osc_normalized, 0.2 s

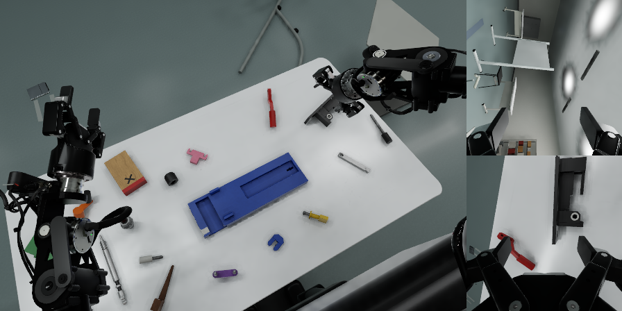R 498 -315 131, 44 -10 -89, -87 -31 -39, 87. L 606 262 348, 89 -43 14, -7 18 98, 87. Camera 136 167 847, 40 -20 -89, -45 -89 0

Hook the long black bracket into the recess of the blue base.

[-0.038, -0.013, -0.146, -0.043, 0.139, -0.019, -1.00, 0.000, 0.000, 0.000, 0.000, 0.000, 0.000, -1.00]
